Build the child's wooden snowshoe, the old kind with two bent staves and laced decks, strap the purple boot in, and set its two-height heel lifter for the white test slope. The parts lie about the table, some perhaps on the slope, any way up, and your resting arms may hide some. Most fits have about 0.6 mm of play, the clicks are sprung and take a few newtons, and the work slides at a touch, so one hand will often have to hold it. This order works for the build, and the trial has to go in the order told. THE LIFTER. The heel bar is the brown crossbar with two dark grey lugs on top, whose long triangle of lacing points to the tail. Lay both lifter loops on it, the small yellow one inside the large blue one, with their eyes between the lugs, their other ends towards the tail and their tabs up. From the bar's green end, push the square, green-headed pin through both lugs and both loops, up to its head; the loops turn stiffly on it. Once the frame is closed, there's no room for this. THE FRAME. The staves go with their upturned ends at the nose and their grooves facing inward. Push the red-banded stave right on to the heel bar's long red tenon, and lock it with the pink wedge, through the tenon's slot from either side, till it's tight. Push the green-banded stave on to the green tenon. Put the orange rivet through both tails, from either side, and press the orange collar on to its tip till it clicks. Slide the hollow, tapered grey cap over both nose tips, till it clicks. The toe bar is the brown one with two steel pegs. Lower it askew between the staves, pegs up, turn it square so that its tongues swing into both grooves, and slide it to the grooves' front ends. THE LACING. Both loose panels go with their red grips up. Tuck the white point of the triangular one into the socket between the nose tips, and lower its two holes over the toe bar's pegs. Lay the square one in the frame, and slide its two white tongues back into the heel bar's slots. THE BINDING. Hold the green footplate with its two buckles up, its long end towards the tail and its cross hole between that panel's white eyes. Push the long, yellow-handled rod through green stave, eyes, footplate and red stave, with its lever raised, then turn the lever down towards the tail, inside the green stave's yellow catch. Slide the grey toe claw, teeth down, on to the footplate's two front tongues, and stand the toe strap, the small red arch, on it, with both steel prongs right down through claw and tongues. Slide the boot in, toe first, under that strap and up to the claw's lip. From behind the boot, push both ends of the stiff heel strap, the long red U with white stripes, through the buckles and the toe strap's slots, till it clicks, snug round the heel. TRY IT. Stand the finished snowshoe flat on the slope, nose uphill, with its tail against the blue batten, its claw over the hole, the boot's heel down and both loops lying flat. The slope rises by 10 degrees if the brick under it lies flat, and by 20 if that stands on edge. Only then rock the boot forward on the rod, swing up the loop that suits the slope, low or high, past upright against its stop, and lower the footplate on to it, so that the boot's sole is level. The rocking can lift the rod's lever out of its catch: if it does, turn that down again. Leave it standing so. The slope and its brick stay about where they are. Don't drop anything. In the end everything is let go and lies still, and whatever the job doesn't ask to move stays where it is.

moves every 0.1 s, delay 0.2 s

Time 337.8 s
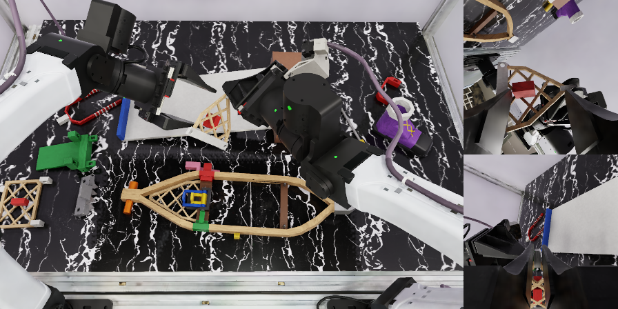C563 R503623346455521587562578513008 L492627339578561513531444577062

R495492500504498503493 L509530475483504506500
R495491501504498503493 L509530475483504506500
R496490502504499503493 L508530476483504506500
R498492502503499502493 L505529479484503505500
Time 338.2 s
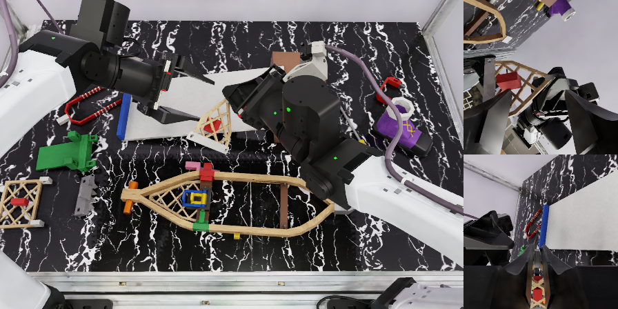C563 R502624345454521586561578514008 L493627338579560512531444577062

R499495501 L500526484486501505500
R499494501 L497519489490500504500
R499490501502500503493 L498512492493500503500
R499489501502501504493 L498507495497500503500
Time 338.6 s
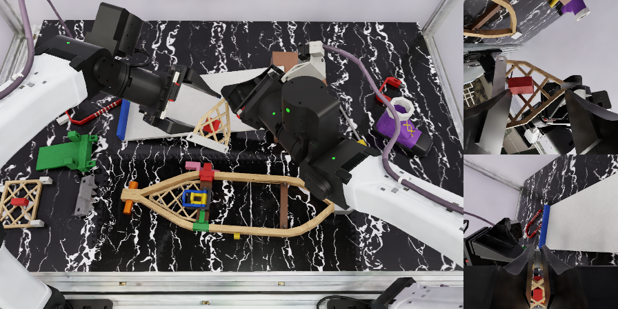C563 R502625345453521586562577516008 L494632334578563504534453581062

R500489502502501504493 L499506495497500502500
R500489502502501504493 L499506496498500502500
R500489502502501503493 L499506496
R500489502502501503493 L499505497
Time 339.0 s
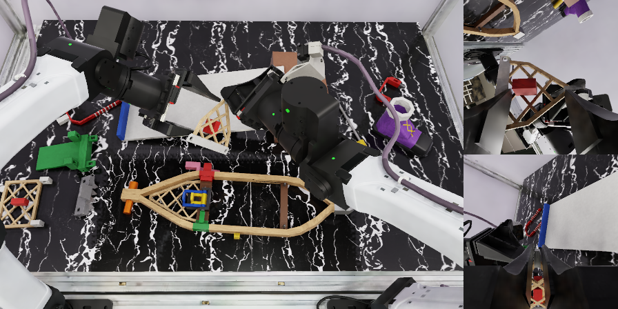C563 R502625345452521585562577516008 L494633334577563503534454582062

R499488502503501504493 L499504498
R499487502503501504493 L500502498
R499488502503501503493 L500503498
R499488502503501503493 L496501499
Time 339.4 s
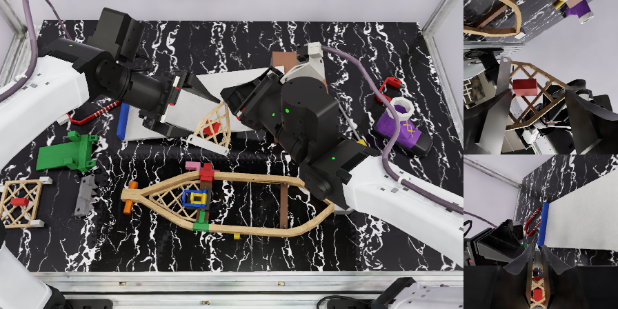C563 R502625345452522585562577515008 L494633334577564503534455583062

R501495501 L492496502
R502507499498500496493 L489488507505500499500
R503513498496500494493 L487484510506500498500
R503514498496500494493 L487482511507500497500
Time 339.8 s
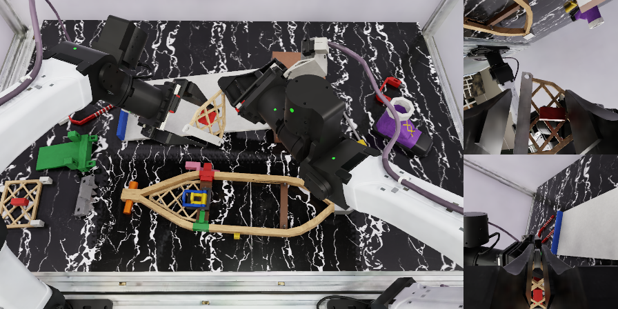C563 R501619346451512587555581520008 L493637330575567497537463585062

R504513499496501494493 L488481511507499497500
R505512500497501494493 L488480512507499497500
R505510501497501495493 L487479513508499497500
R504508501498501496493 L487477513508499496500
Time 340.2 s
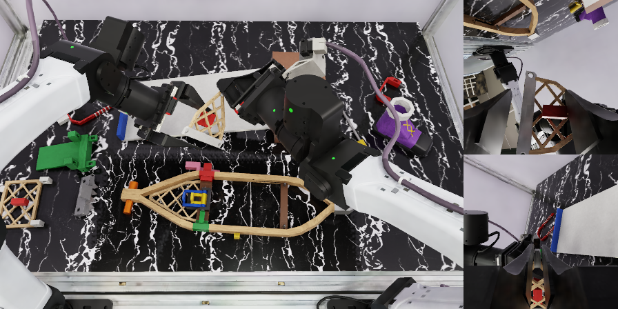C563 R500620345451515586557580519008 L491637329574567496538464585062

R503505501 L487476513508499496500
R502503501 L490477513508499496500
R502500501 L493477513509499495500
R501498501 L495478513509499495500
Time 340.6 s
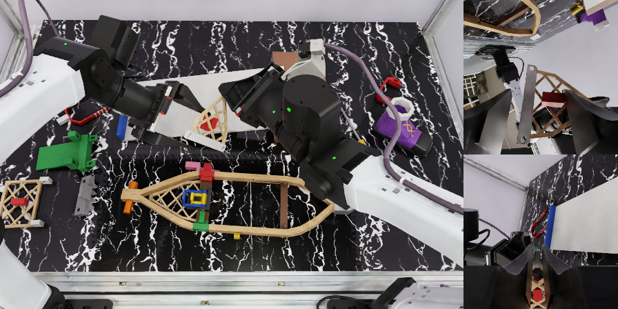C563 R501622345452519586560578517008 L489636329573568495539465585062

R500498501 L496479513509499495500
L496478513509499495500
L496478513509499495500
L497480511508499495500
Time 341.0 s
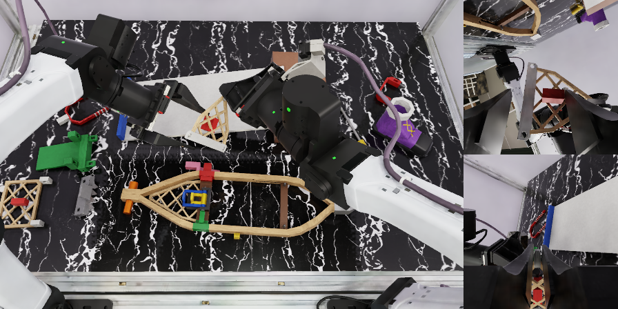C563 R501622345452519586560578516008 L488636329573568495539464585062

R498499499 L499483508506499496500
R496499498 L501488503505500497500
R496499498 L502490502504500498500
R496499498 L501493502504500499500
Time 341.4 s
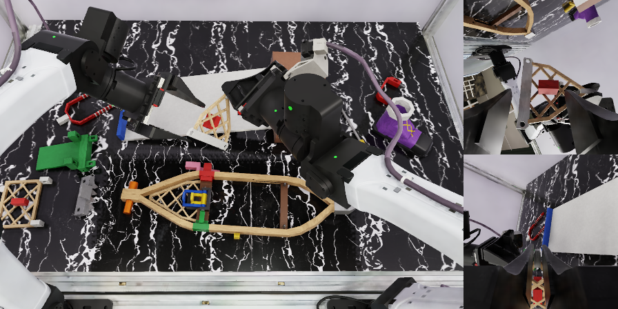C563 R502622346453519587560578516008 L487633332575566499537460584062

R496499498 L501496502
R496499498
R497499498 L500502501
R497499499 L500502500
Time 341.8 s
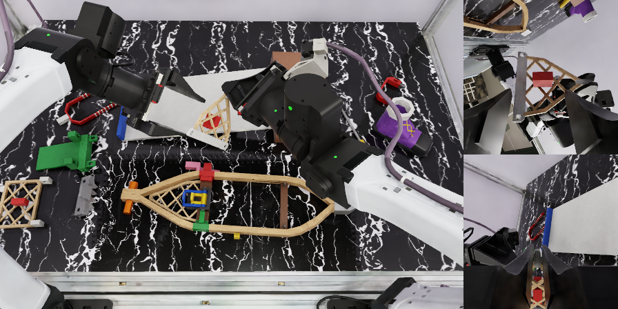C563 R502622346453519587560578516008 L487631332576565501536456582062

R498499499 L500502500
R498499499 L500502500
L500502500
L500502500
L500502500
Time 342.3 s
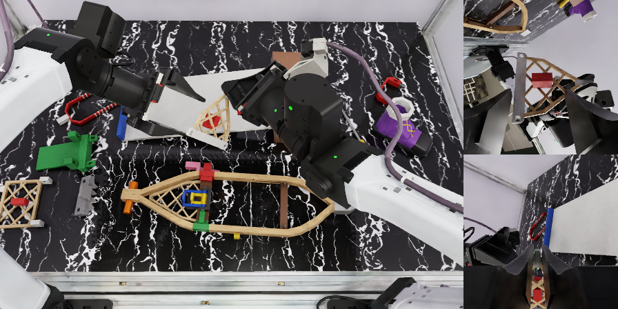C563 R502622346453518586560578516008 L487631332576565501536456582062

L500502500
L500502500
L500502500
L499502500
L499502501
L499502500499499500482
L500502500499500500482
L500502500499500500487
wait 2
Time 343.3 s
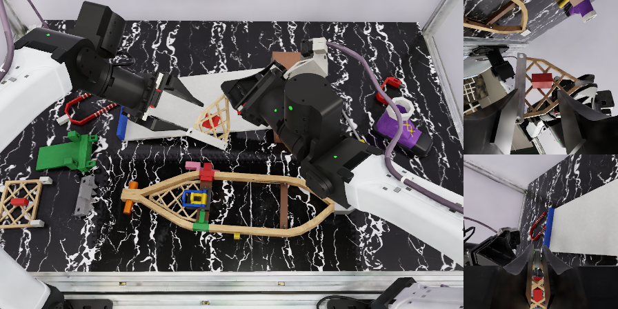C563 R502622346453518586560578516008 L487631332576565501536456582044

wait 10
L502503501497502495500
L505503501494505489500
L508504502492507485500
L510503502492508482500
L511498501496506485500
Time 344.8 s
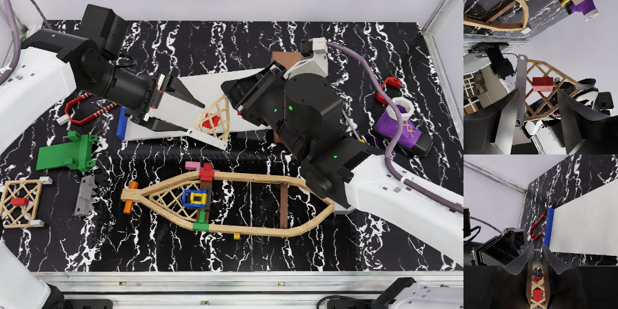C563 R502622346453518586560578516008 L489633333579561495536460584044

L511492499500504488500
L510490498503503491500
L509493497502502494500
L509497496500501496500
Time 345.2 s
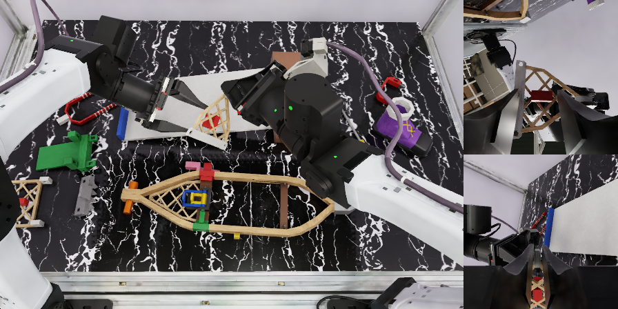C563 R502622346453518586560578516008 L491635334584553490535460585044

L510499494499501497500
L510499493499501497500
L508498493499502497500
L506496494499501497500
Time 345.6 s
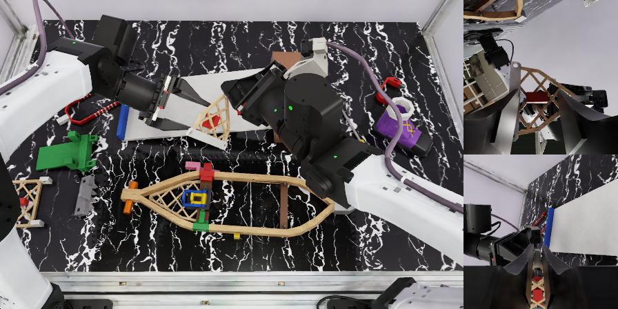C563 R502622346453518586560578516008 L492636334585552491534458584044

L505495495500501497500
L504495494499502497500
L504495494499502498500
L504495494
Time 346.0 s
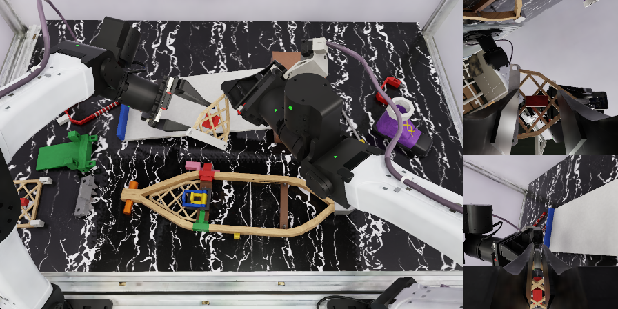C563 R502622346453518586560578516008 L493636335585551491534458584044

L503496495
L501497496
L499498498
L499498499
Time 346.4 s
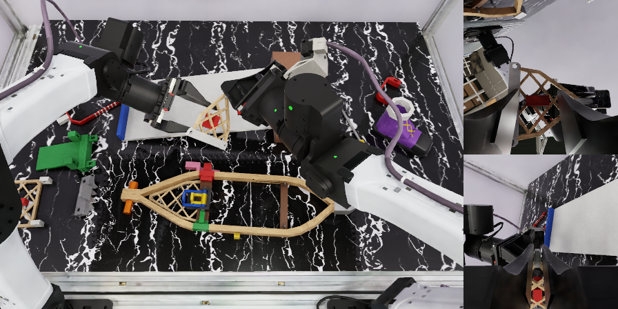C563 R502622346453518586560578516008 L494635333586550490534458584044

L499499499
L499499499
L499499499
hold
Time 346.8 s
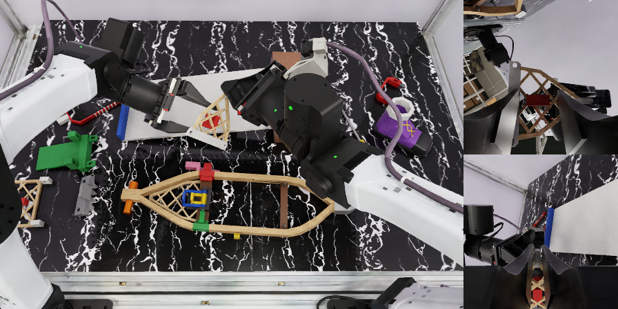C563 R502622346453518586560578516008 L494635333586550489535459584044

hold
L499498500
L499498500
hold
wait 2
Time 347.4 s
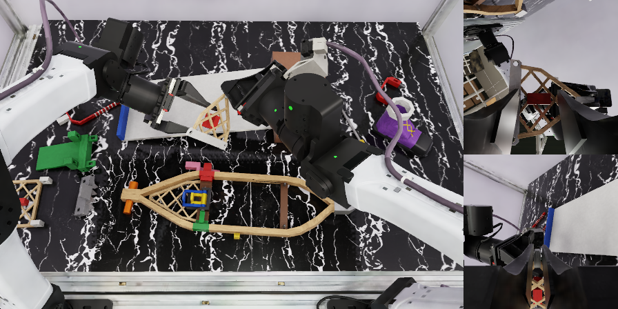C563 R502622346453518586560578516008 L494635333586550489535459584044

hold
L500501501501500500469
L500501501501500500469
L500501501501500500478
L500501501501500500488
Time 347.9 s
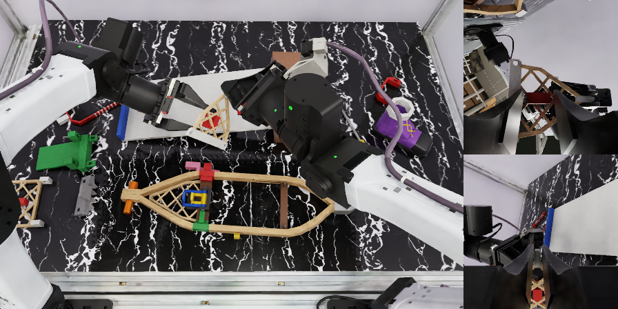C563 R502622346453518586560578517008 L494635333586550489534459584025

L500501501501500500488
L500501501500500500488
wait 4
R500500500500500500540
R500500500500500500540
R500500500500500500535
hold
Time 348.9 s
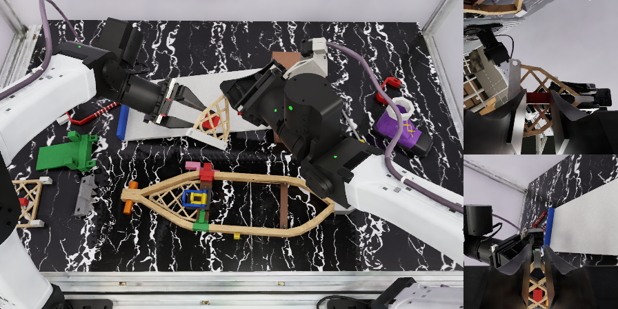C563 R502622346453518586560579516045 L494635333586550489534459584025

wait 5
R505499491
R510497483
R518497470499501500500
R524502460497501499500
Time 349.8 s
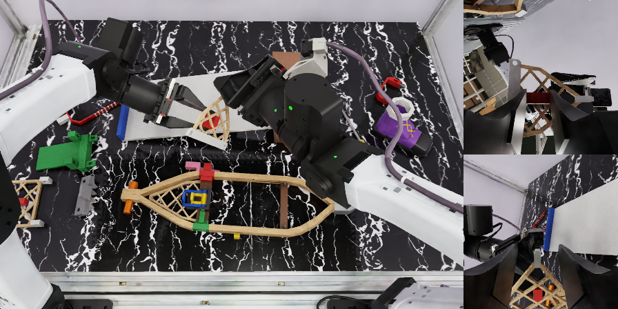C563 R502620345452517586559579517048 L494635333586550489534459584025

R535525459484506496500
R544545466472511493500
R553565471460518491500 L507501496507503509490
R559579471453521490500 L515502492514506518490
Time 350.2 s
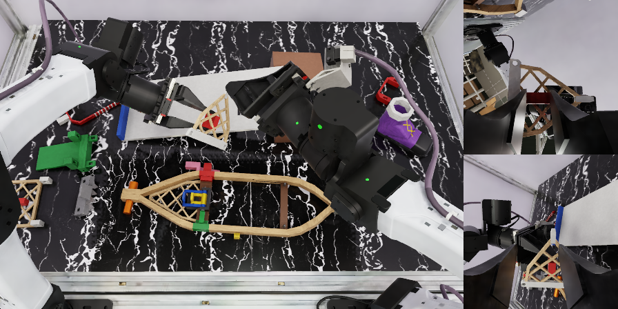C563 R509613334453516587555582515048 L494635333586550489534459584025

R564580471449525491500 L524501487522510528490
R566571470450527494500 L529502483528513534490
R565562467452529497500 L526506481532512537490
R563558464453530498500 L521512483533511538490
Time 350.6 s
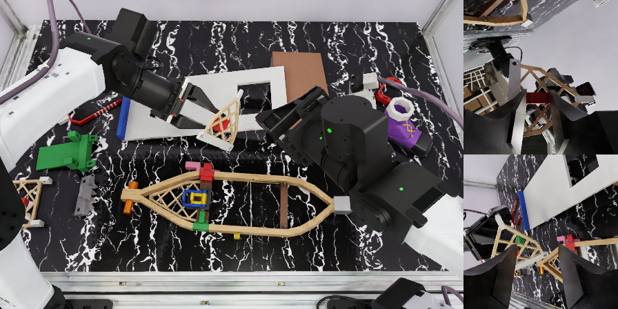C563 R524631328471554579558576470048 L502633330576565492549452573025

R560557460453530501500 L517517486536509538490
R557555458454530502500 L516516490539508537490
R555555457454530503500 L516522493541508536490
R552553455454530504500 L516525496543507535490
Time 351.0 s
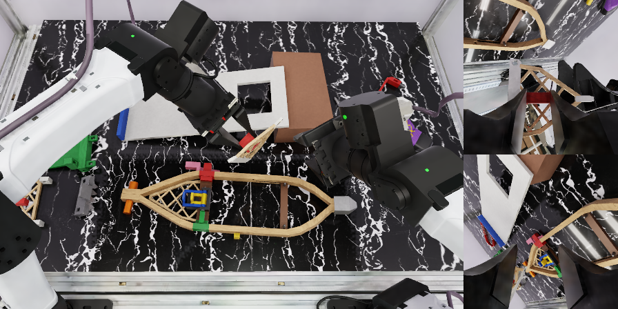C563 R543644322491580559541557429048 L513635321552585507573451548025

R547548455456530506500 L517534500546507532490
R544543456458530507500 L520542505548506530490
R534535459464525506500 L522551507551505527490
R527529462469521506500 L524554509552504525490
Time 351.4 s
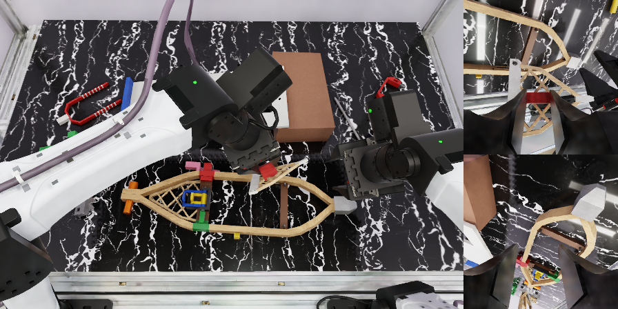C563 R559657315500596526511526404048 L521644312530589533590462520025

R513518468478512504500 L526550511554502521490
R506510474484507503500 L529542512555501517490
R500506477488503502500 L526528514549499511490
R500506479489502501500 L521516515543498507490
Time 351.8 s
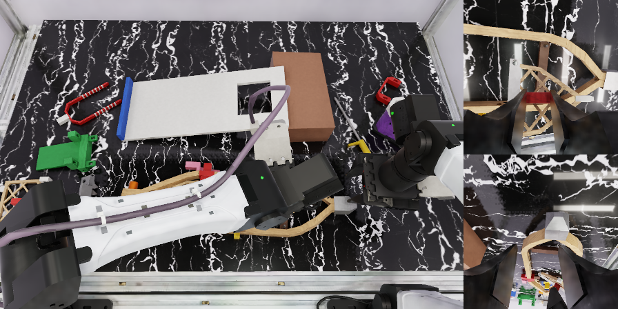C563 R566663311498600510494510401048 L530666307516575565598482497025

R500506480490501501500 L511498518532496502490
R501506480490501500500 L504496514521496502490
R501505482491501500500 L498495510514496502490
R501504485493501500500 L496492509511496501490
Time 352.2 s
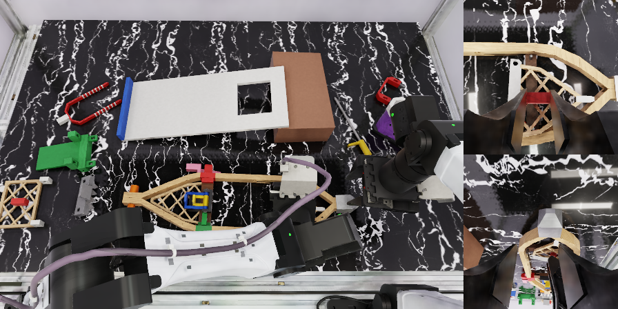C563 R565663309498600507493507400048 L536672309515554583599487491026

R501503489495501500500 L495493507509496502490
R500503493 L494494506508497503490
R500502496 L494495505507497503490
R500502498 L495497503506498503490
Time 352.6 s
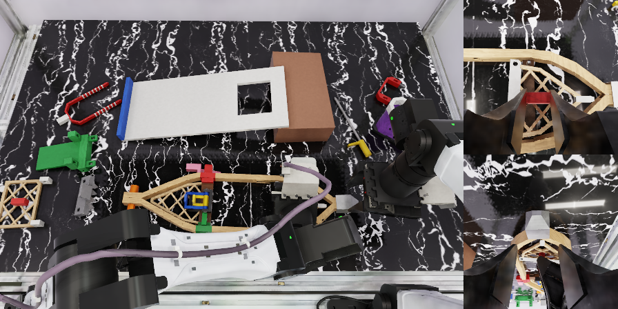C563 R566664306497600502493501400048 L536671310514551585599486491026

R500502499 L496498502504498502490
R500502499 L496499502502499501490
R500502499 L498500501
R500502499
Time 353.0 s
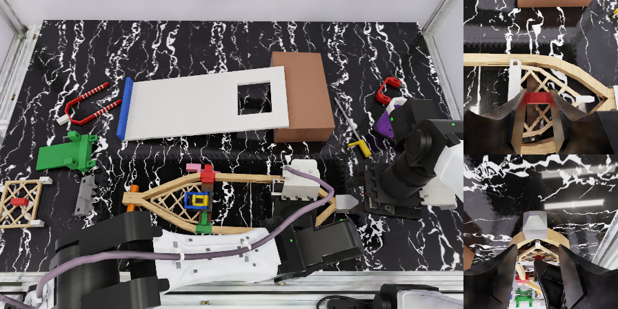C563 R566664306497600501492501400048 L535670311512546588599489493026

R500502499
hold
hold
hold
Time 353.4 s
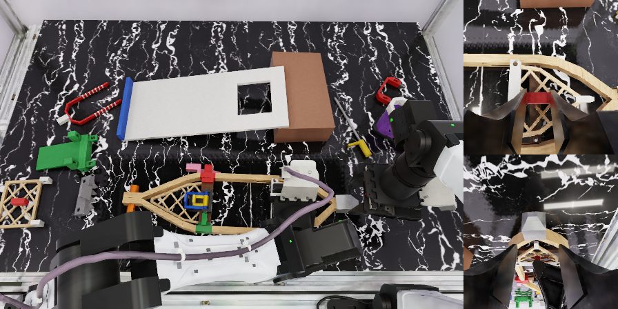C563 R566664305497600500492500400048 L535670311511546588599490493026

hold
hold
hold
hold
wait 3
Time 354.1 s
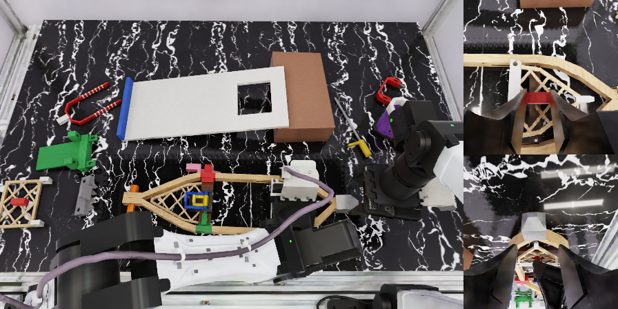C563 R566664306497600501492500400048 L535670311511546588599490493026

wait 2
R501508502501499500500
R502515503501498501500
R503518504501497501500
R503517505502497501500
R501514506502497501500
R500511505503497501500
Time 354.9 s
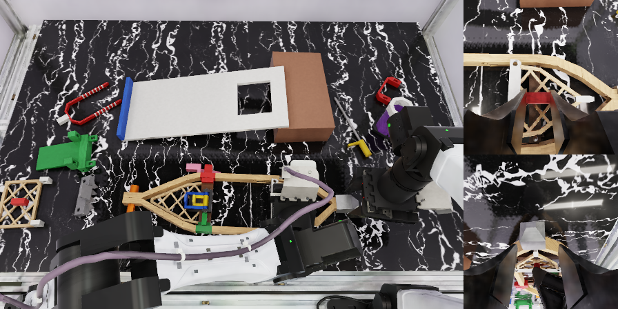C563 R566668305497600500492500400048 L535670311511546588599490493026

R499510504
R499508504
R499508503
R499509503
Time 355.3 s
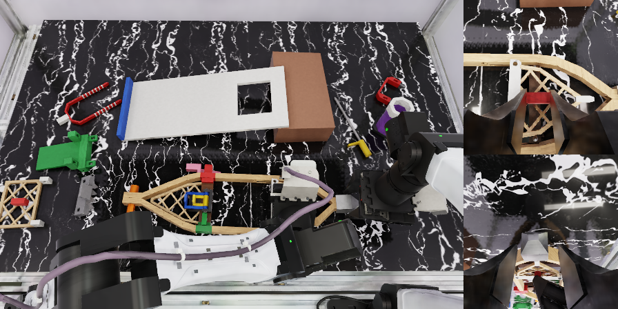C563 R567672306497600502493501400048 L535670311511546588599490493026

R499508502
R499505502
R499502502
R499501502
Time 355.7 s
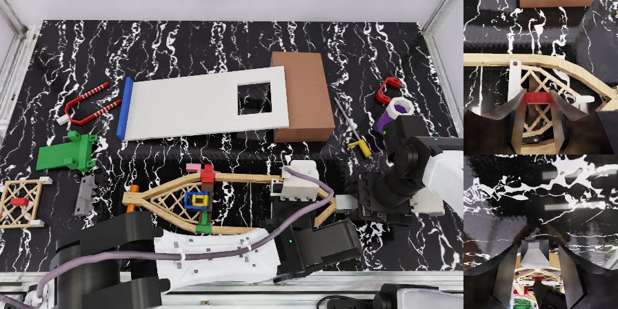C563 R567675306497600502493502400048 L535670311511546588599490493026

hold
hold
hold
hold
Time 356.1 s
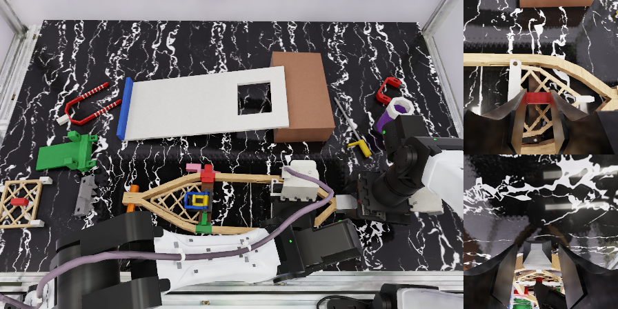C563 R566675307497600503494503400048 L535670311511546588599490493026

R500500500499500500471
R501500500499500500471
R501500500499501500479
R501499500500501499488
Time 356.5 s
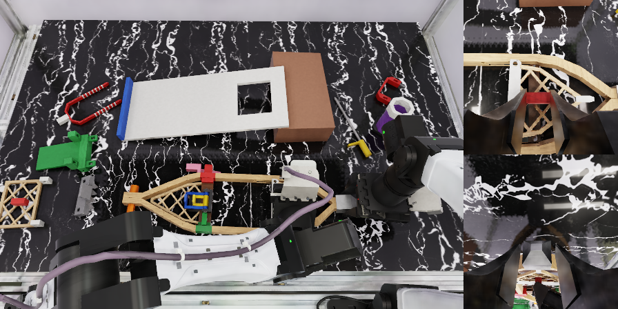C563 R566675307496600502495502400032 L535670310512546588599490492026

R501499500500500499488
R501499500500500499487
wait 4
R500500500 L502499500501499500490
R500501499 L505499499502498500490
L506499499502498500490
L508500498502497500490
L506505497503496502490
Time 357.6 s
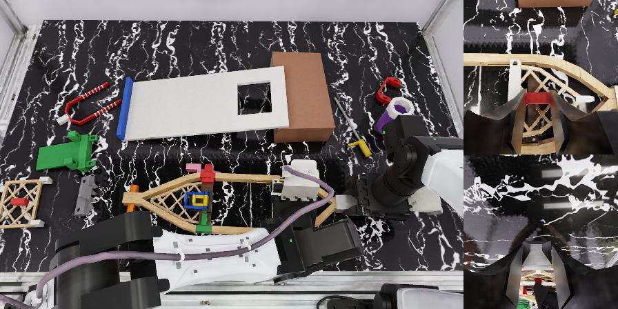C563 R566675307496600502495502400032 L536668311512546588599488493025

L503510496503496503490
L499514496503497505490
L495516498503497506490
L494514500503497506490
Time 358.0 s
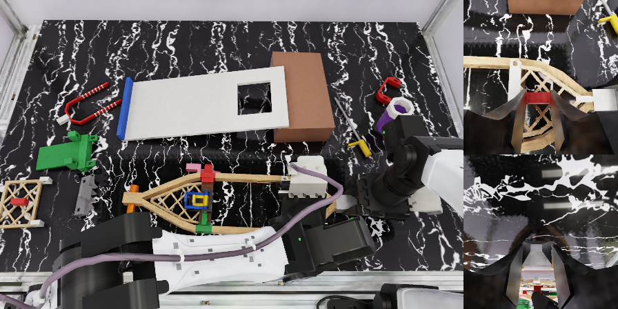C563 R566675307496600502495502400032 L539666310513546588598484494025

L495513500503497505490
L496512500503498505490
L496511500503498505490
L497506500502499503490
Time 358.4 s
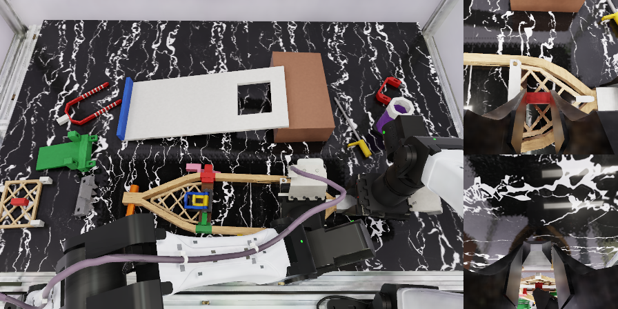C563 R566675307496600502495502400032 L539668310511545589599486495025

L497505500501500503490
L497506500
L498506500
L498506500
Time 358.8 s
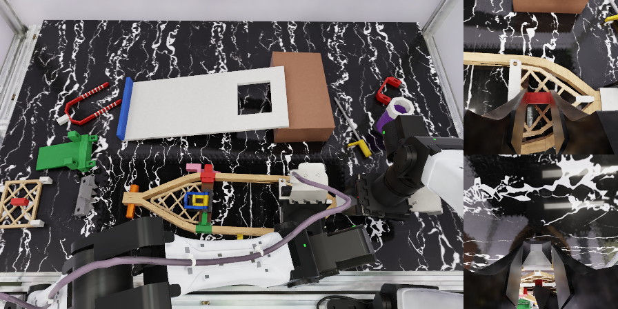C563 R566675307496600502494502400032 L539668310509543590599487496025

L498506500
L498505499
L498505499
L498505499
L498505499
L498504499
L498504500
L498504499
L498504499
L498504499
L498504499
L498504499
L498504499
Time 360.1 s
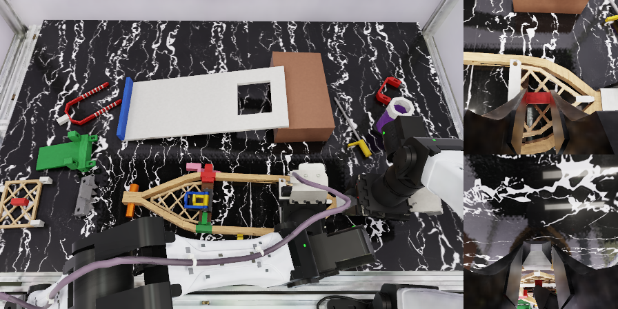C563 R566675307497600502494502400032 L539668310509542590599487496026

L498505500
L499507501
L499509502
L500500500500500500490
L500500500
L499499499
